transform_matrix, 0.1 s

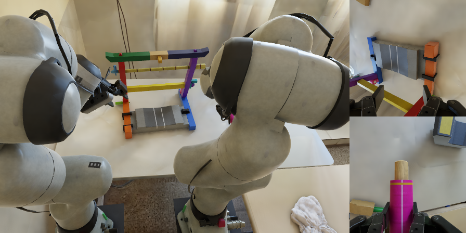R 317 -378 170, -10 -24 -97, -8 -97 24, 36. L 410 84 216, 29 -48 -83, -6 86 -52, 66. Camera -317 -1 922, 66 -13 -74, -12 -99 7
right matrix: 0.991 -0.082 -0.101 0.317 -0.104 -0.966 -0.235 -0.378 -0.079 0.244 -0.967 0.170; gripper: 0.036
left matrix: -0.955 -0.055 0.291 0.410 -0.196 0.855 -0.480 0.084 -0.222 -0.515 -0.828 0.216; gripper: 0.066

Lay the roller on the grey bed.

right matrix: 0.989 -0.137 -0.058 0.330 -0.147 -0.958 -0.245 -0.346 -0.022 0.251 -0.968 0.175; gripper: 0.000
left matrix: -0.955 -0.056 0.291 0.410 -0.196 0.855 -0.479 0.084 -0.222 -0.515 -0.828 0.216
